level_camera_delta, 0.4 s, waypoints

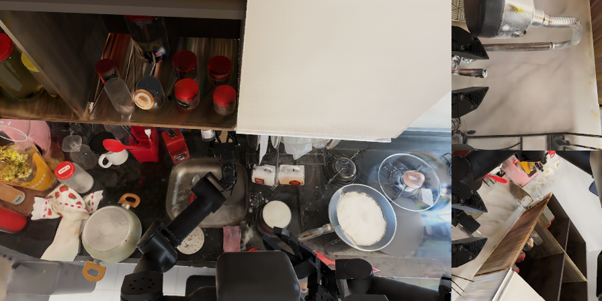R 142 879 138, -74 -35 58, 60 -72 34, 40. L -13 942 590, -13 -22 97, 99 -1 13, 43. Camera 1197, 1 90 43, 100 -1 0

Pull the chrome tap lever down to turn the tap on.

R500500500500500500499 L483495504501500501501
